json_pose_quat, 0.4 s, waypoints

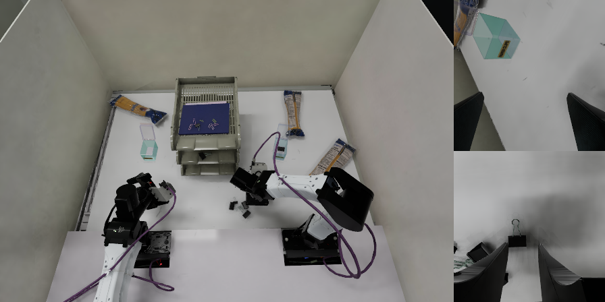R 152 -116 18, 35 -4 -94, -6 -100 2, 30. L 208 293 89, 86 -22 -46, -51 -42 -75, 85. Camera -169 -6 968, 50 0 -86, -2 -100 -1
{"right": {"position": [0.152, -0.116, 0.018], "rotation": [0.015, 0.983, -0.030, 0.178], "gripper": 0.030}, "left": {"position": [0.208, 0.293, 0.089], "rotation": [0.193, -0.692, 0.504, -0.480], "gripper": 0.085}}

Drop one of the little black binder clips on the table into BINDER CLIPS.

{"right": {"position": [0.159, -0.111, 0.017], "rotation": [0.012, 0.982, -0.038, 0.184]}}
